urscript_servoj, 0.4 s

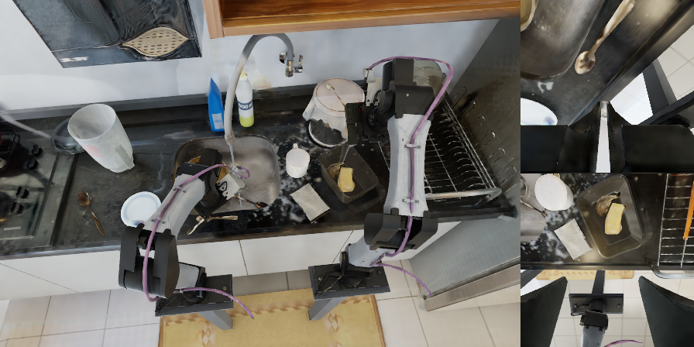R joints -12 86 110 -87 -6 -9, 277 -275 319, 47 1 -88, -1 -100 -2, 87. L joints -18 77 54 -60 1 39, 208 185 101, 11 -5 -99, -84 -54 -7, 7. Camera -196 34 983, 52 -3 -85, -9 -100 -2
servoj([-0.2082, 1.4998, 1.9259, -1.5182, -0.1075, -0.1645]) # right
rq_move(0) # right
servoj([-0.3108, 1.3458, 0.9354, -1.0394, 0.0168, 0.6869]) # left
rq_move(235) # left

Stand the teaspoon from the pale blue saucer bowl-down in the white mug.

servoj([-0.6456, 1.3799, 1.1036, -0.8816, 0.0207, 0.3164]) # left
rq_move(255) # left
